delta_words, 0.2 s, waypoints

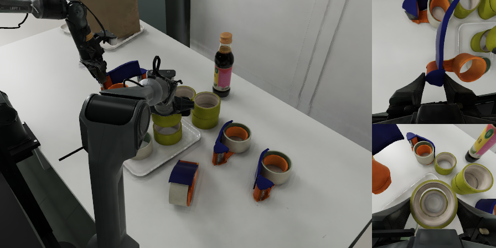R -58 642 738, 0 82 57, 100 0 0, 90. L -274 604 862, 16 99 -1, 59 -10 -80, 40. Camera 749, 0 69 73, 100 0 0

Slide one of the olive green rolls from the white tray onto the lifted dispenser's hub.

R left 4 up 6 near 2 ccw 3 tipright 1 close 41 L close 40
